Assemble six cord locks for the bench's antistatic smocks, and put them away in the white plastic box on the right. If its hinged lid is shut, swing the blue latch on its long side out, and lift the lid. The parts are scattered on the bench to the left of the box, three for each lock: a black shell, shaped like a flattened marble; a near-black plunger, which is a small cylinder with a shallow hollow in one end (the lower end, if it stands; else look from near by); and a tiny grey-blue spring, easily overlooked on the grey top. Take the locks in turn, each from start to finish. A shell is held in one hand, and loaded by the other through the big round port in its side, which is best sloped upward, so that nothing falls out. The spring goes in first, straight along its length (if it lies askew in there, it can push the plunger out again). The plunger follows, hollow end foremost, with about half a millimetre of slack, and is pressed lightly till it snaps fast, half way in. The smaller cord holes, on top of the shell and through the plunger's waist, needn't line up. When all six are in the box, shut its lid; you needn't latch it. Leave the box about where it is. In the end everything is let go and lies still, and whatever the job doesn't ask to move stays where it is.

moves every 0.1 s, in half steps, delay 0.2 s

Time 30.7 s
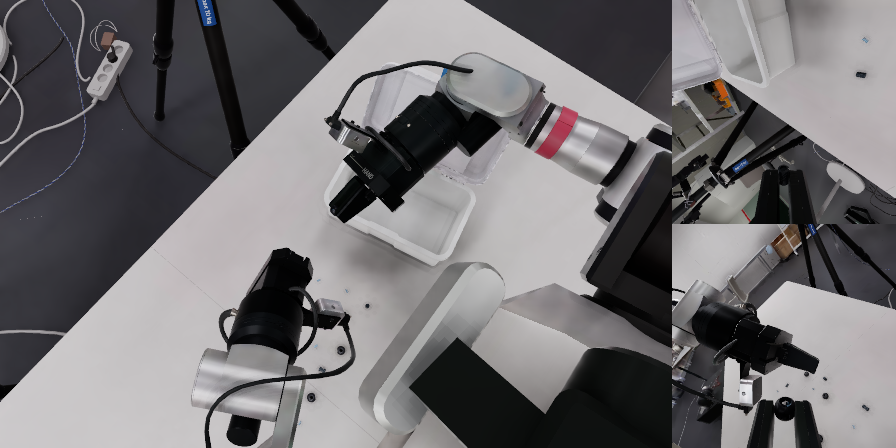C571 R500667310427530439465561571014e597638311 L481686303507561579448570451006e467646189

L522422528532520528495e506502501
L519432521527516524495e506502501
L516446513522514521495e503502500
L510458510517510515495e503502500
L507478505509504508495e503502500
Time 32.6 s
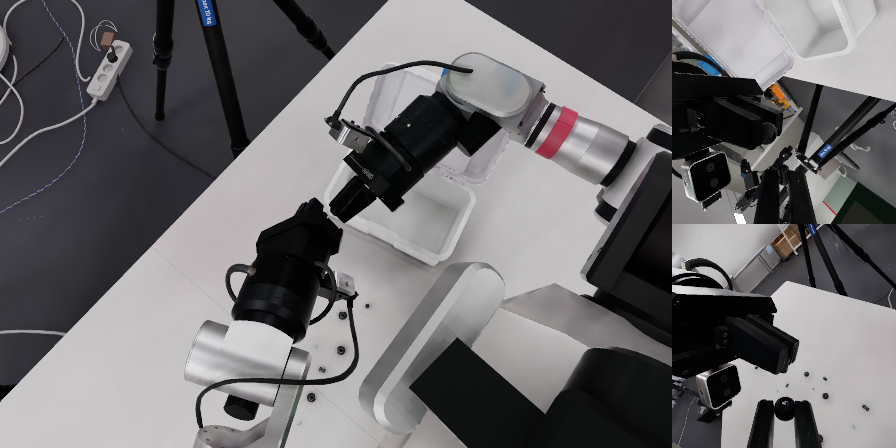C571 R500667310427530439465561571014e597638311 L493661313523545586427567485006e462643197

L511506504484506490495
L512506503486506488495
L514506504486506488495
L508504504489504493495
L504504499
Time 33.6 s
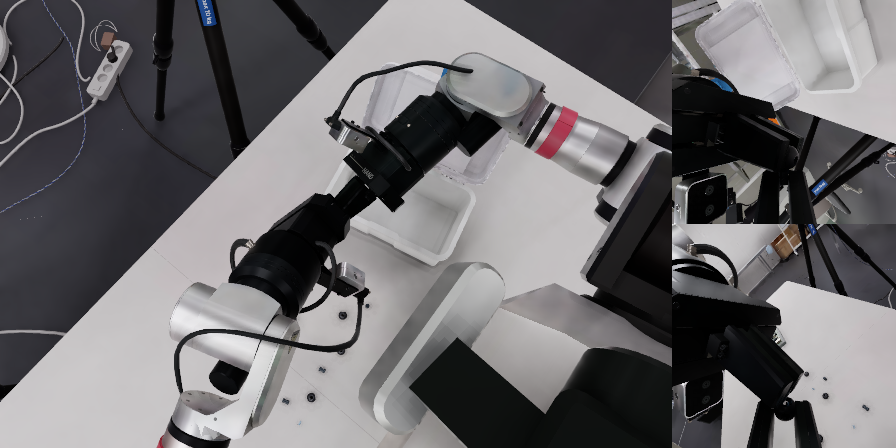C571 R500667310427530439465561571014e597638311 L497663315535554576435573478006e458638205

L504508499
L503508500
L502508499
L502508499500500500495
L501508502501500502495
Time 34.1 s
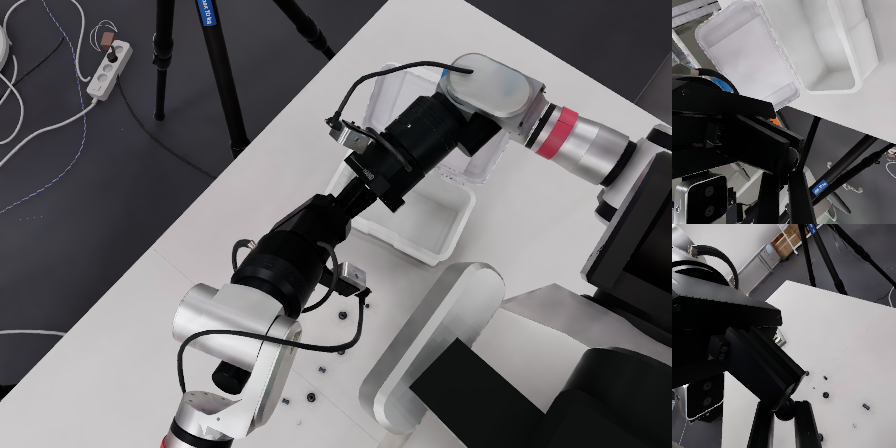C571 R501667310427530439465561571014e597638311 L498663315535554577436573478006e458639205

L501510502
L502508499501500502495
L502506499504498505495
L502506496506496508495
L502506496506496508495
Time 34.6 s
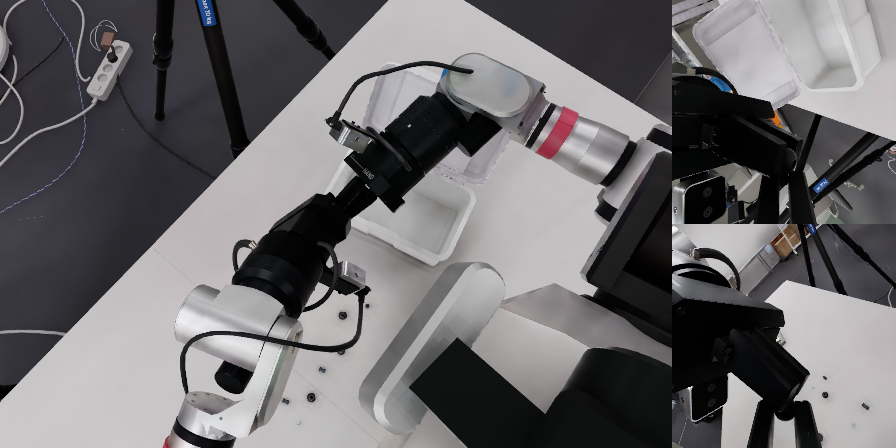C571 R501667311427530439466561571014e597638311 L497664316534552578435573480006e459639204

L503504495507496505495
L503504495507496505495
L503504495505498506495
L505506496505498506495
L503504498508496507495
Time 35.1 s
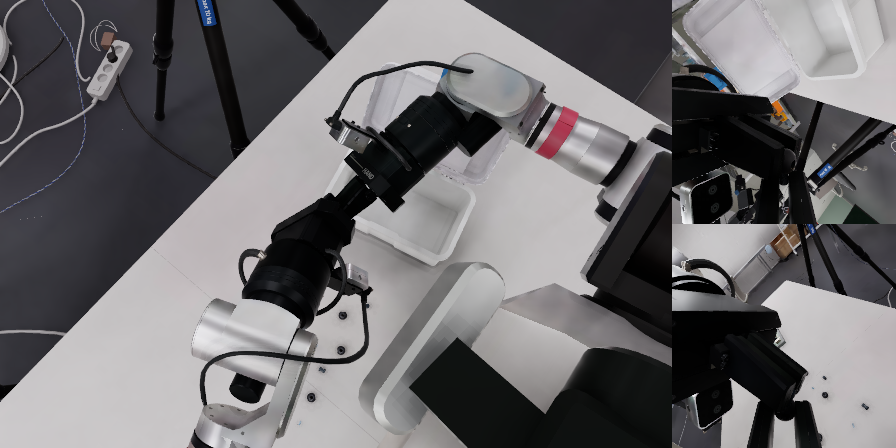C571 R501667311427530439465561571014e597638311 L497664315528548583430570483006e463642201

L503506495507496505495
L503506495505498506495
L503506495505498506495
L503504495505498506495
L503504495505498506495
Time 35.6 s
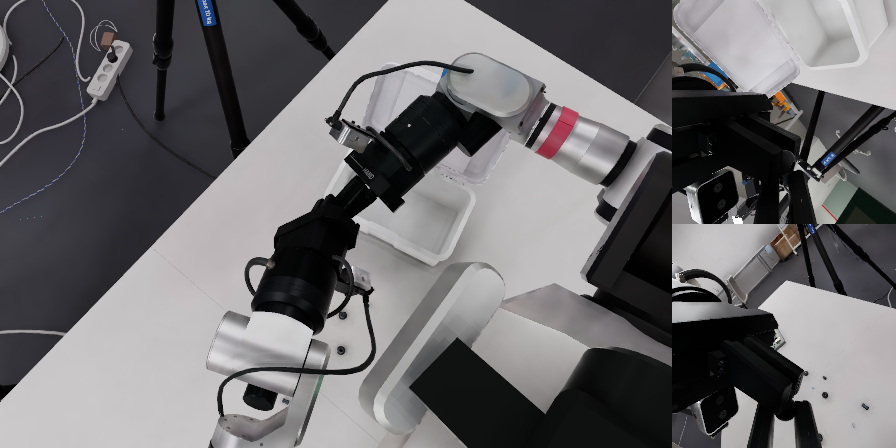C571 R501667311427530439465561571014e597638311 L498663315522544587427567485006e467645198

L503504498508496507495
L503504498508496507495
L503504495505498506495
L502504496504498505495
L502504499504498505495e525510490
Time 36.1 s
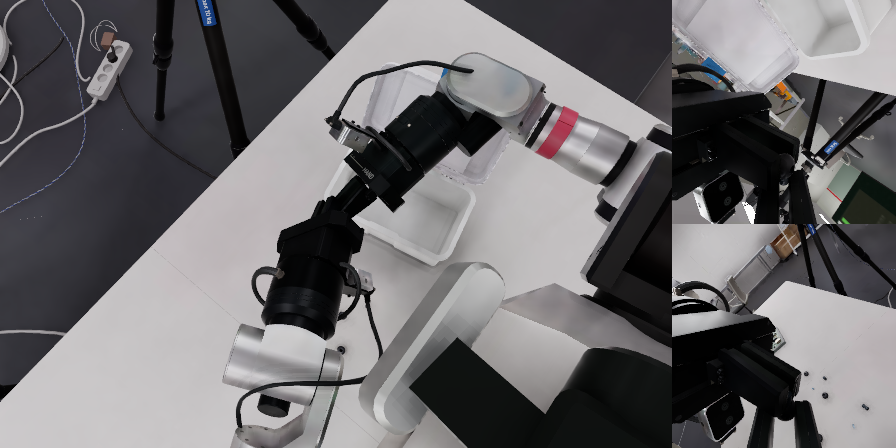C571 R501667311427530439465561571014e597638311 L498663315517539590423563488006e471648195

L503502498505498503495e528512490
hold
L500502497502498503495
L502500499504498505495
L503502498504498505495
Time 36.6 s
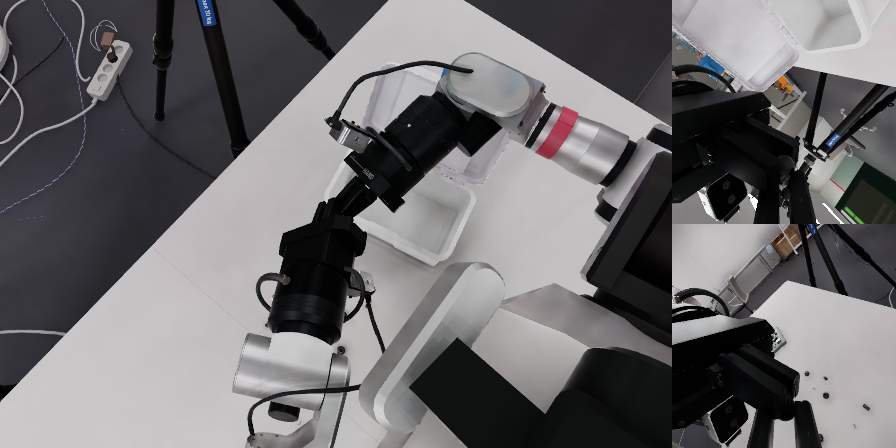C571 R501667310427530439465561571014e597638311 L498663314515536592421561489006e476650193

L502502496e533510490
L502504499e529508492
L500504500
hold
hold
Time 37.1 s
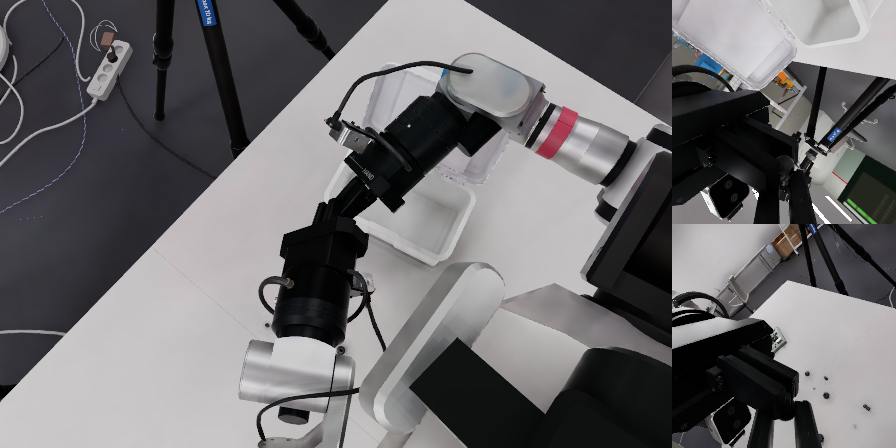C571 R501667310427530438465561571014e597638311 L498663314513534593420559489006e481651192

hold
hold
L500502500500500500514
L500502500500500500514
L500502500501500502510
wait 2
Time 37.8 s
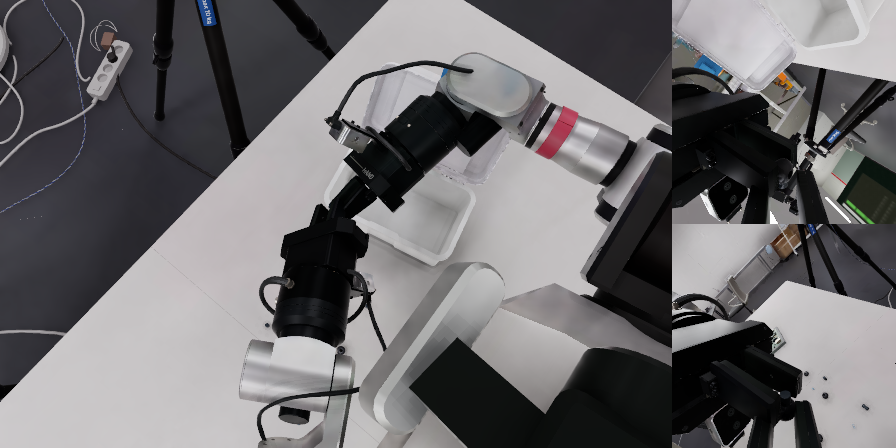C571 R501667311427530439465561571014e597638311 L498664314513534593420559489018e481651192

hold
L495494504
L491488505
L487484506
L485484507
L484488502
L483492498e498500497
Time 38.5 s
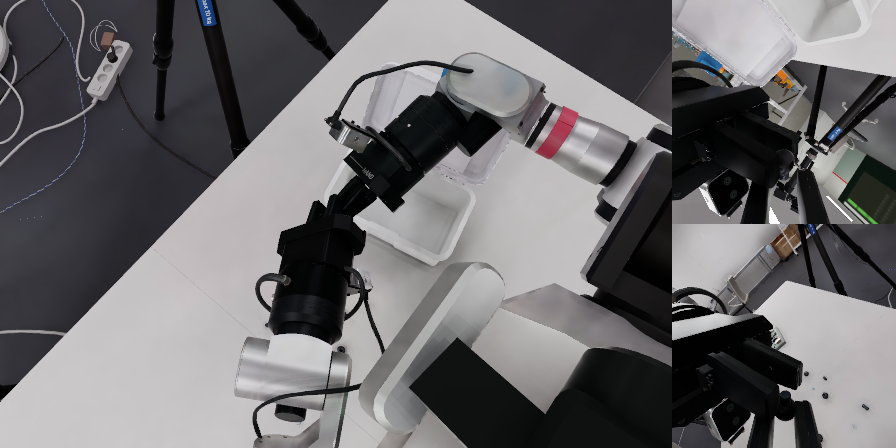C571 R501667311427530439465561571014e597638311 L497662315513534593420559490018e480651193

L483496495e498500494
L483496495
L488498497
L489498496
L491500495
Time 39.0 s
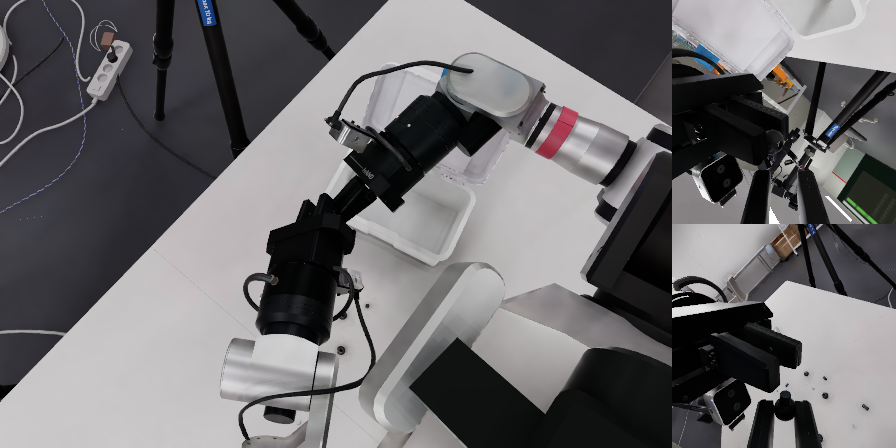C571 R501667311427530439465561571014e597638311 L494661314513534593420559490018e478650192

L488500494
L489500496
L491498495
L491498495
L491500495
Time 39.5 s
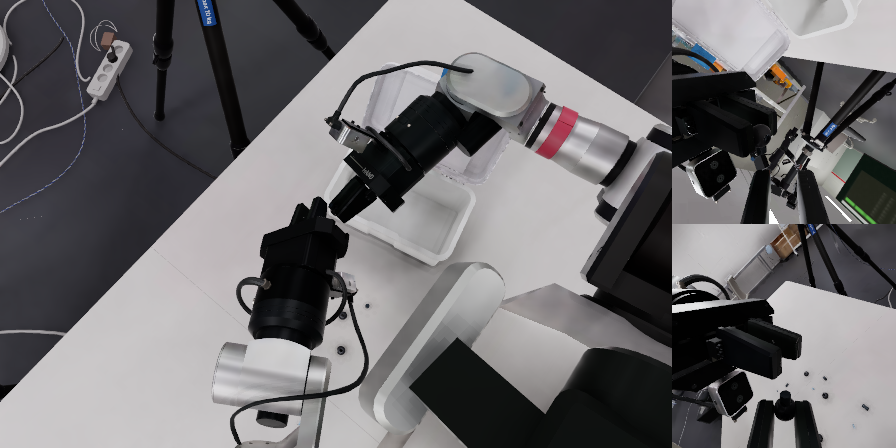C571 R501667311427530439465561571014e597638311 L492661313513534593420559489018e476650191

L491500495
L491500495
L489500496
L489500496
L489498496
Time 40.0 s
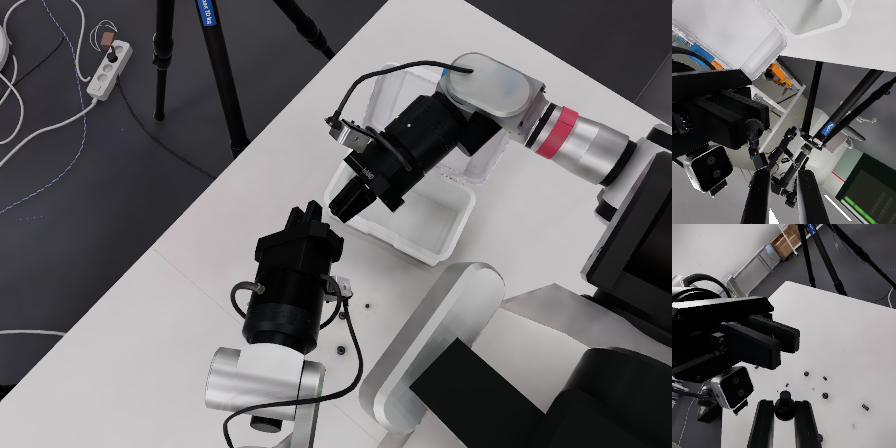C571 R501667311427530439465561571014e597638311 L490661312513534593420559489018e475649189

L492498496
L496498498
hold
hold
hold
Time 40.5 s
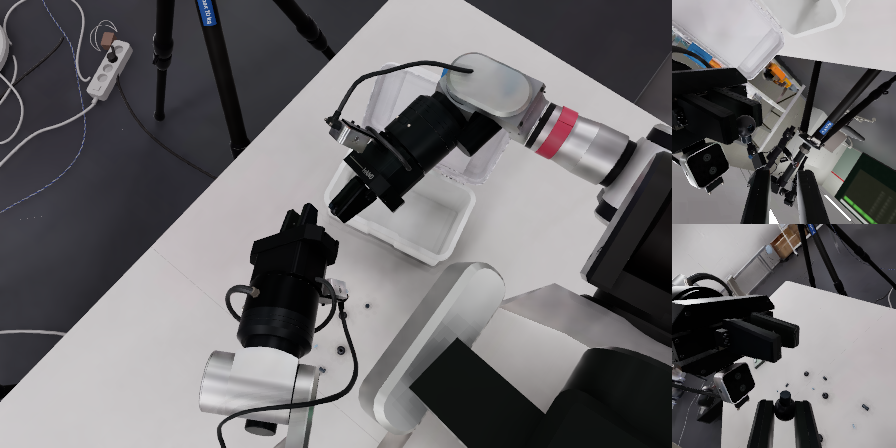C571 R501667311427530439465561571014e597638311 L489662311513534593420559489018e474649188

L499502498499498498500e502500499
L502516496492498493500e502500499
L507538489484496487500e500500500
L509556483477494480500e499500498
L513572474471492477500e497498500
L512584467464488475500e494498499
L515594458459486474500e496498501
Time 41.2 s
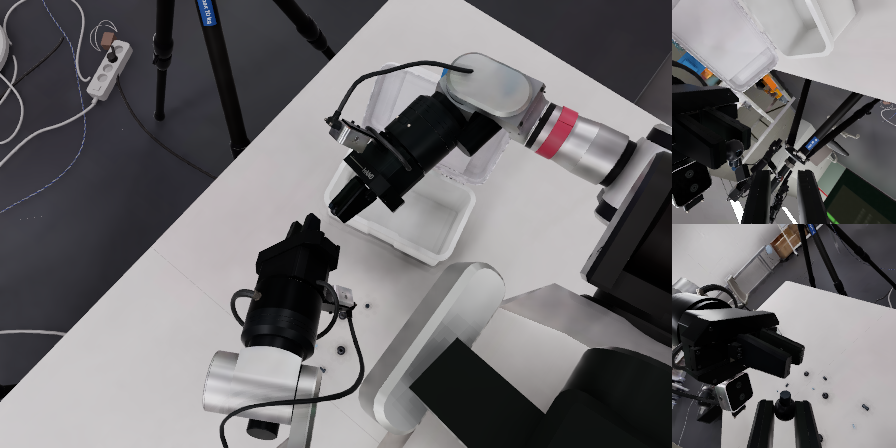C571 R501667311427530439465561571014e597638311 L490670308513544589427565479018e474649188

L513598449455482472500e496498501
L511604437452476472500e494498499
L507602428450472473500e494498499
L504600418449470477500e496498498
L502594412449468481500e494498499
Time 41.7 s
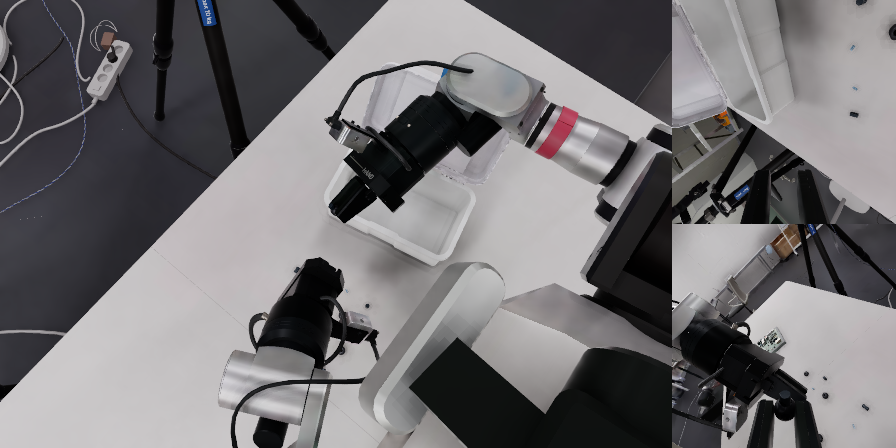C571 R501667311427530439465561571014e597638311 L493694295514571569453566441018e473648188

L499588406450466486500e494498499
L493578404451464490500e496498501
L490568403452462494500e496498501
L488558407455462498500e494498502
L486548412460466501500e496498501
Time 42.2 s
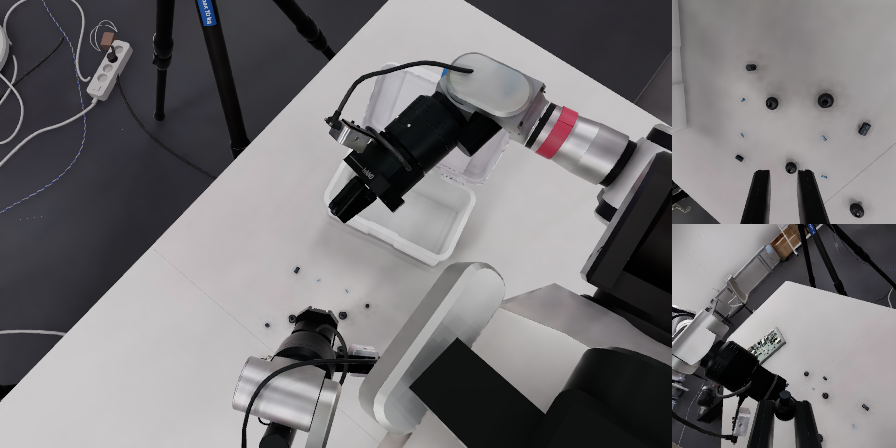C571 R501667311427530439465561571014e597638311 L493717272510593535486536408018e471648188

L485538420467470503500e496498498
L485528430471474505500e496498498
L487520442477478506500e497498500
L490514459484484505500e497498500
L493508475490492503500e497498500
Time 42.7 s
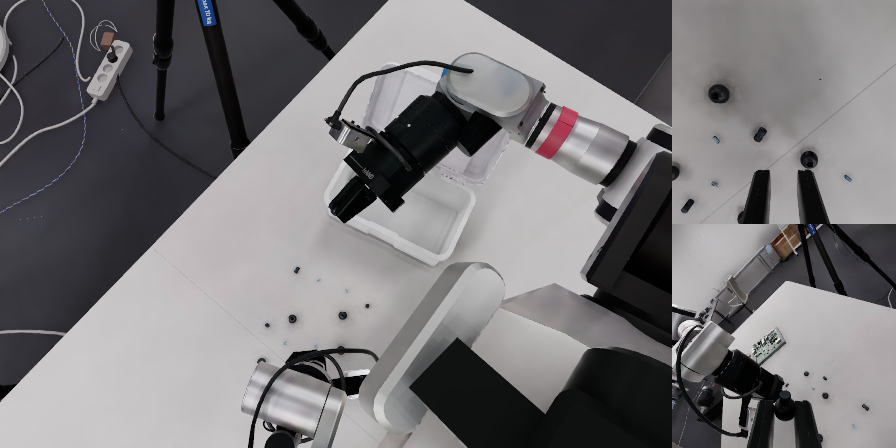C571 R501667311427530439465561571014e597638311 L489727251503600506514505401018e471647188

L497504490e497500500
L498502497
hold
hold
hold
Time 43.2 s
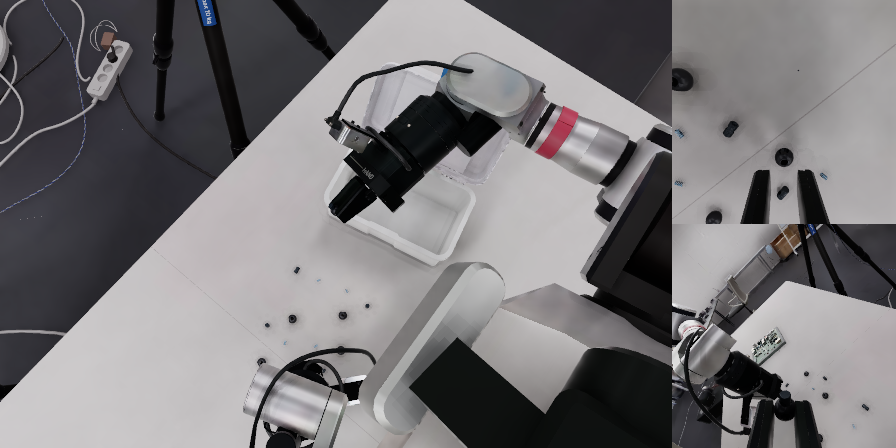C571 R501667311427530439465561571014e597638312 L488728247501600500519500402018e470647188

hold
R503514498509496498490e503494508
R517550492532484492490e506480523
R539596495563466486490e508462545
R566624506582446484490e509446559
R596632528589432483490e508434565
R617620550587426484490e508426562
R621594562576426486490e508428552
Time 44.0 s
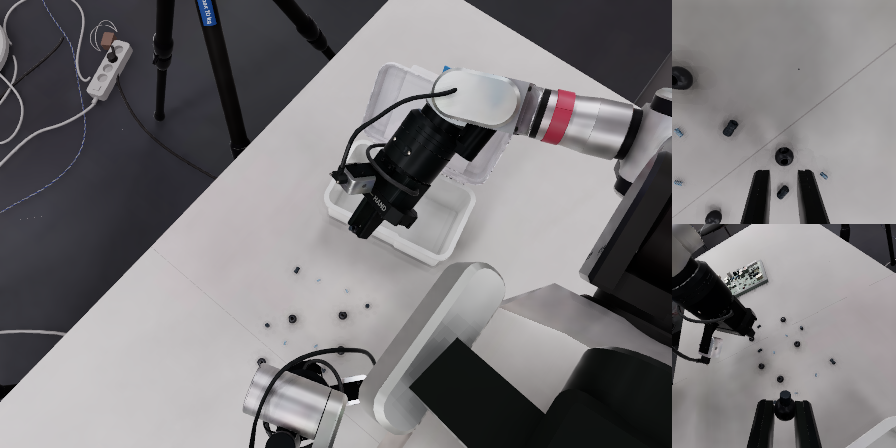C571 R511688311450565443446528579014e599630320 L488728247501600500519499402018e470647188

R604562560557436488490e505440539
R566532542535458493490e503462523
R525512519513484497490e502484509
R504502505
hold
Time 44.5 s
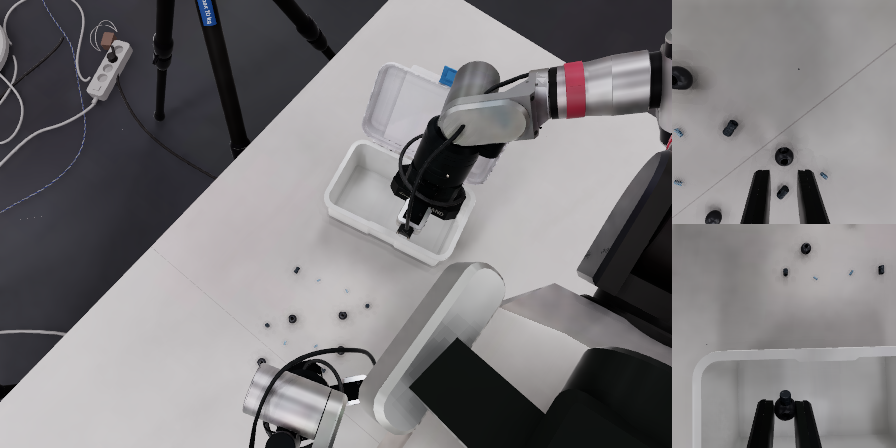C571 R535707323482592466412500548014e600616331 L488728247501600500519499402018e470647188

hold
hold
R498512501
R498524501
R497518500
R497518500
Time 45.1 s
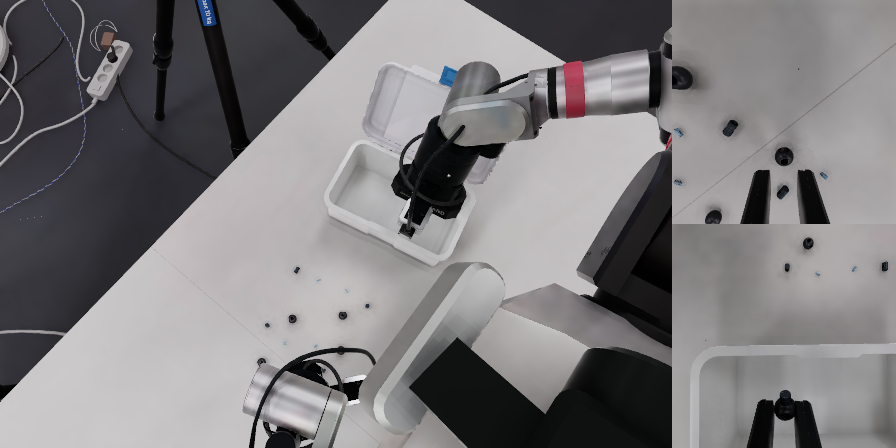C571 R536708323482593467412500548014e600616331 L488728247501600500519499402018e470647188

R497524500
R499530498
R498530501
R497530500
R497530500
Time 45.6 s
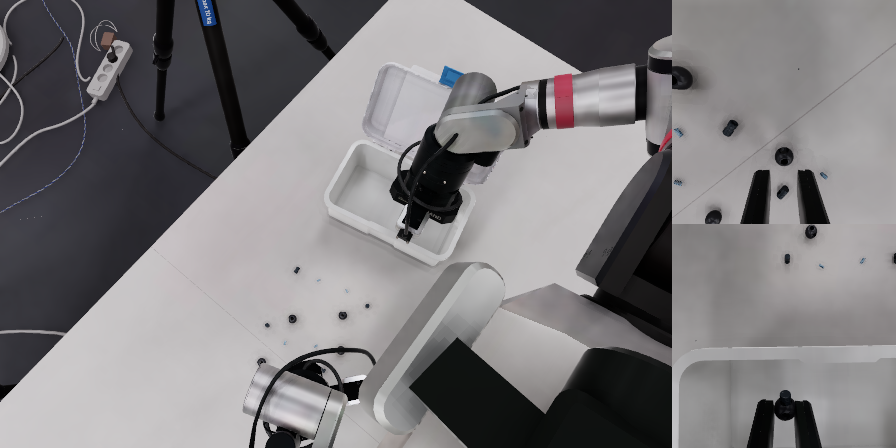C571 R536714323482593467412500548014e598620329 L488728247501600500519499402018e470647188

R499522498
R499522498
R497528500
R497530500
R497530500
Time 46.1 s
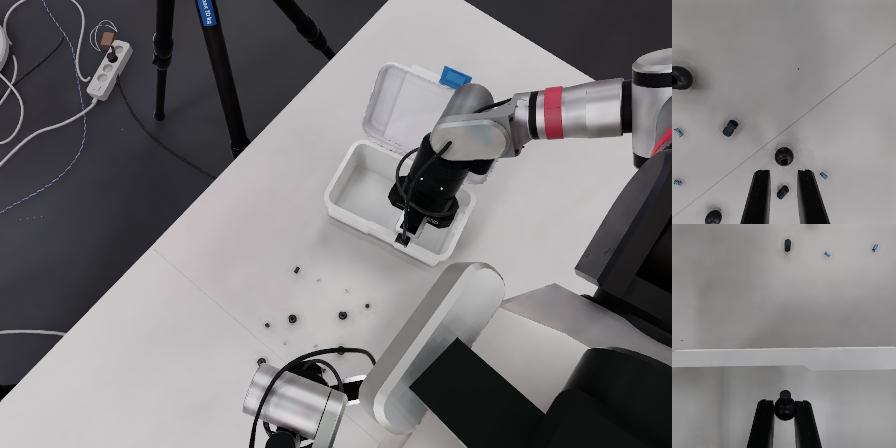C571 R536721323482593467412500548014e596625327 L488728247501600500519499402018e470647188

R497530500
R499530498
R499522498
R499522498
R497524500
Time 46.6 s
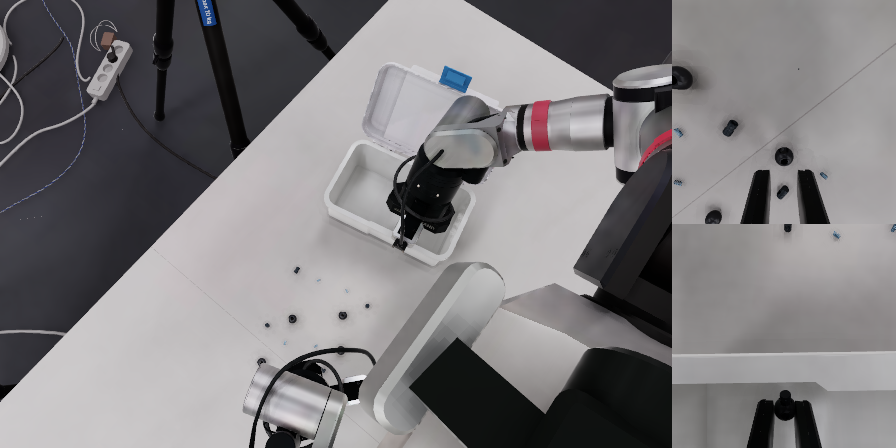C571 R536728323482592467412500548014e593629325 L488728247501600500519499402018e470647188

R497514500502500499514
R497504500501500502514
R497500500501498502511
hold
hold
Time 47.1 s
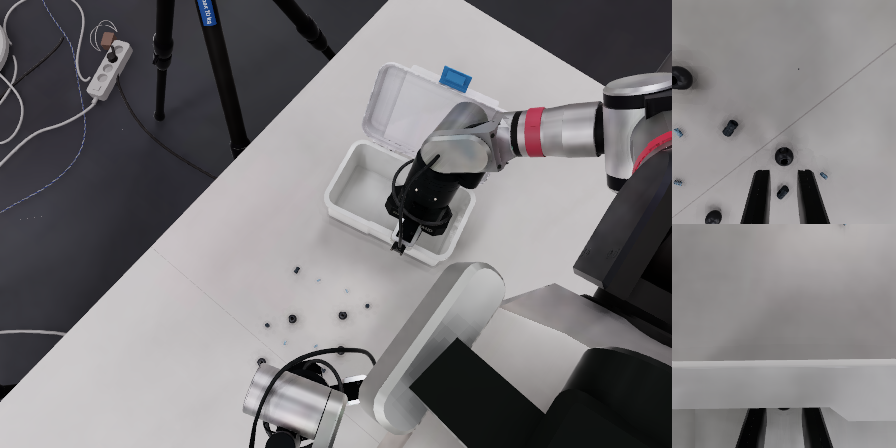C571 R535731323482593467412499547026e591631324 L488728247501600500519499402018e470647188

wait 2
R502488499
R502476499
R504472502
R502472503
R502480503
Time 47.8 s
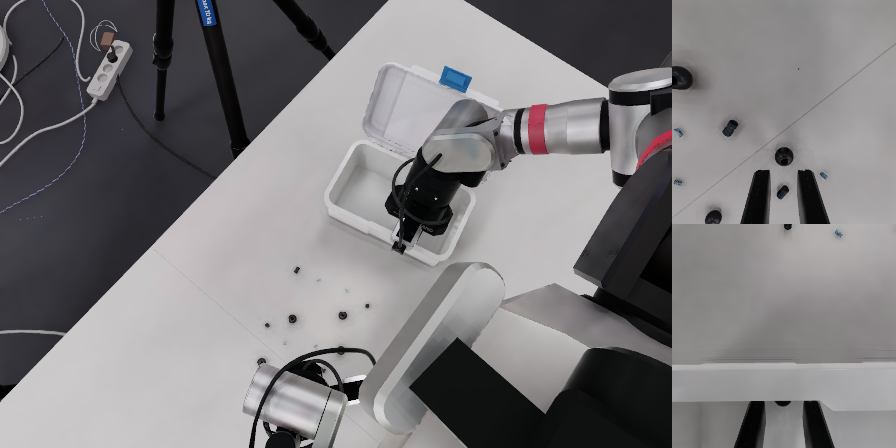C571 R535728323481593467412499547027e592629325 L488728247501600500519499402018e470647188

R502480503500500500490
R503476500499502498490
R501470502500502500494
R501470502
R501470502
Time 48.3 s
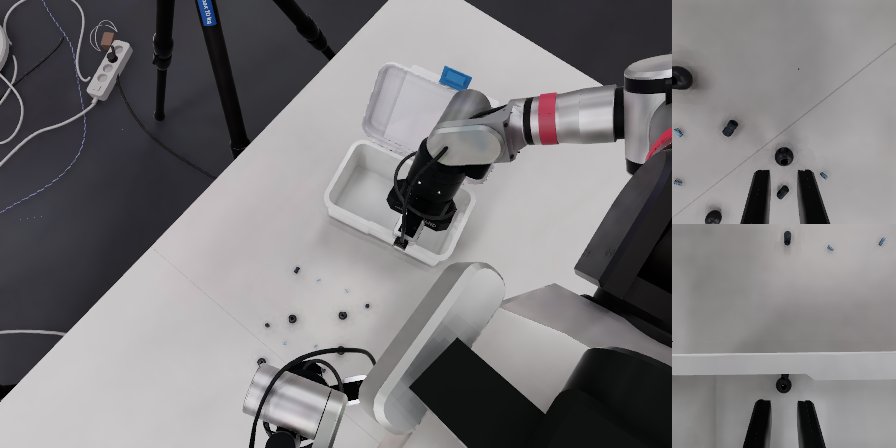C571 R535722323482593467412499548018e595626327 L488728247501600500519499402018e470647188

R501470502
R501480502
R503480500
R502474499
R501470502
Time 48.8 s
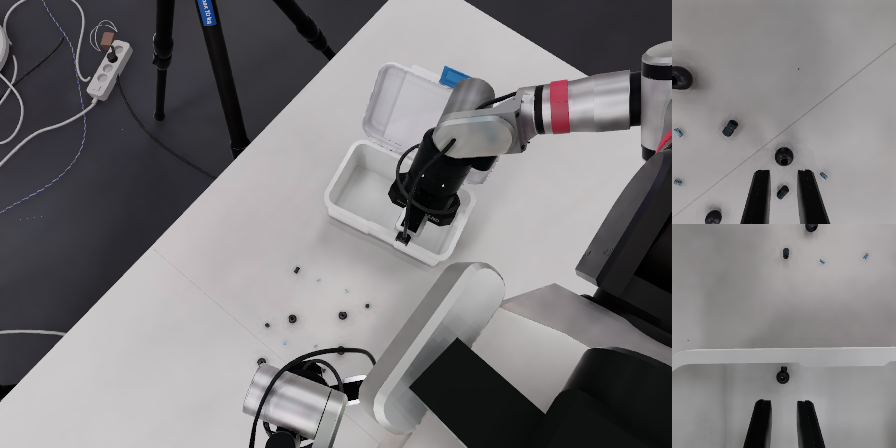C571 R535716323481593468412499548017e598621329 L488728247501600500519499402018e470647188

R501470502
R501470502
R500470500
R501480502
R501492502
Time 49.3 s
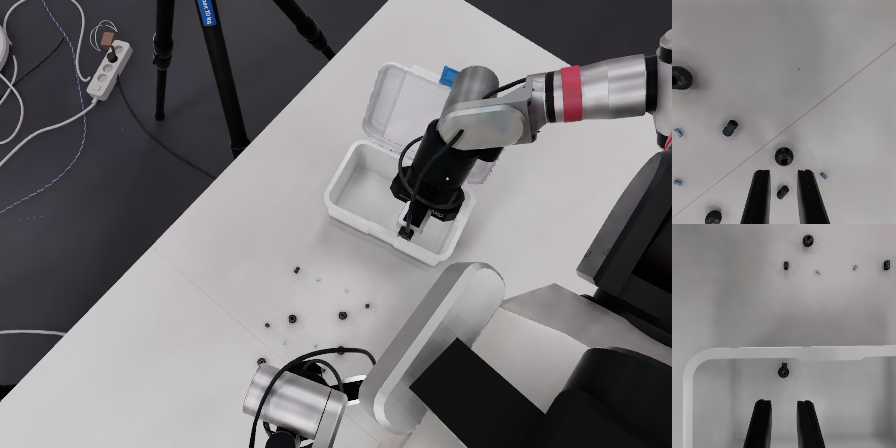C571 R535708323481593468412499548017e600617330 L488728247501600500519499402018e470647188

hold
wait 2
L502504499500498500510
L502510499500496500510
L503512500502496499506
L504510502502496499500
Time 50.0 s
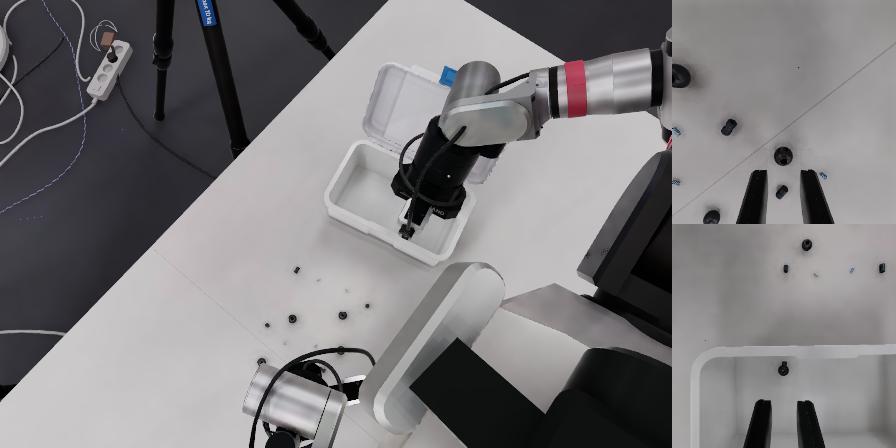C571 R535707323481593468412499548017e600615331 L488729247500600499520499402025e470647188

L504506502e487494510
L504504502e486494511
L498506501501498502500
L500510500
L503510500500496500500
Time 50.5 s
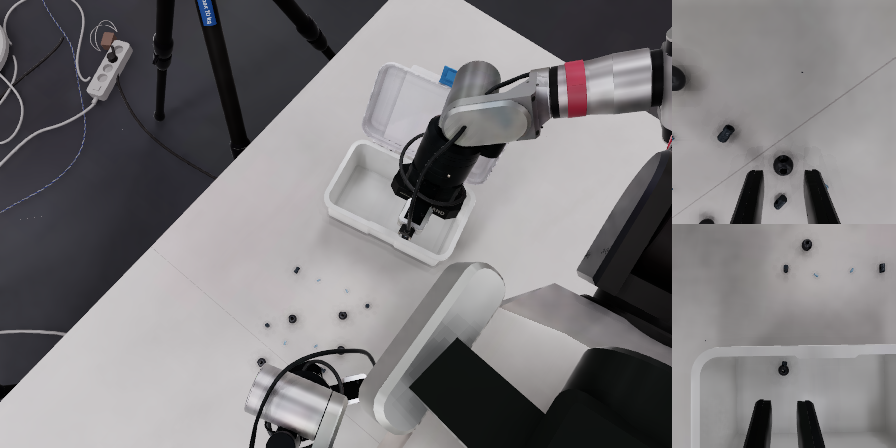C571 R535706323481593468412499548017e600615331 L488731247501600500523500403028e469647189

L506508501e495498509
L504508502e490496510
L500508503
L500510500
L503506500
